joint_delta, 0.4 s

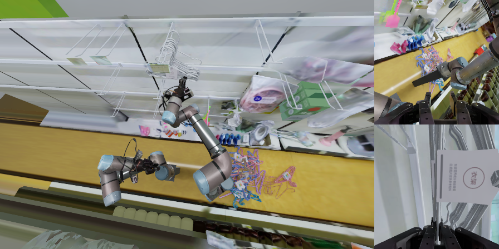R joints 128 -69 66 -178 -138 -264, 611 108 1376, 98 -19 0, -2 -11 99, 5. L joints 33 -169 115 -77 -112 -214, 53 253 1131, 0 -71 -71, -51 -61 61, 36. Camera 81 2 1898, 37 10 -92, 11 -99 -6

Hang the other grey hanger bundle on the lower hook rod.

R495495511482505461495 L500500500500500500501
